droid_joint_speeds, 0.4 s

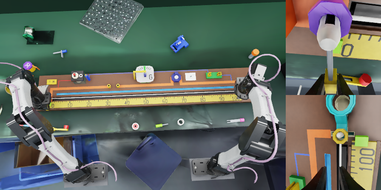R joints -23 106 73 -39 5 69, 371 -478 89, 26 -20 -95, -96 2 -27, 14. L joints 28 131 106 -82 -6 21, 321 501 68, -29 -3 -96, 10 -100 0, 10. Camera 81 24 1084, 27 -1 -96, -5 -100 0

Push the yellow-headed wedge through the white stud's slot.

[0.00, 0.00, 0.00, 0.00, 0.00, 0.00, 0.85, 0.00, 0.01, 0.02, 0.00, -0.01, 0.11, 1.00]
